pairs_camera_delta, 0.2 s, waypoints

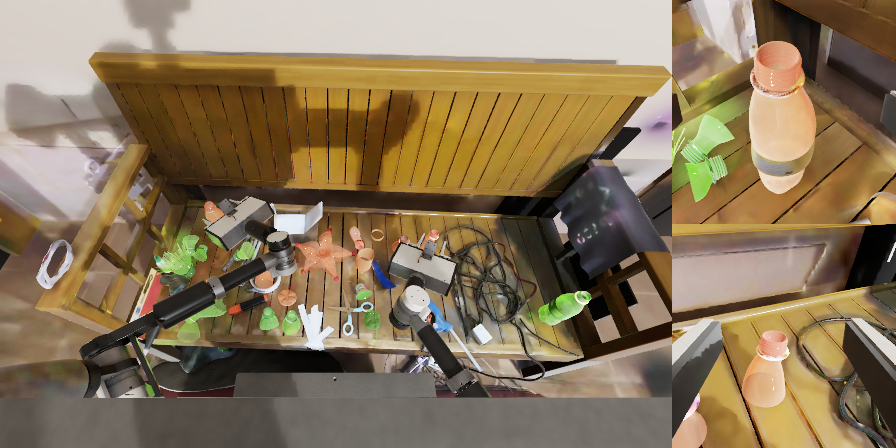R 270 49 889, 45 -51 73, 89 34 -31, 50. L -327 -34 898, -69 -23 69, 65 -61 45, 82. Base. Head 0 57. Camera 924, 0 -54 -84

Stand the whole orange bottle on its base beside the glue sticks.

done
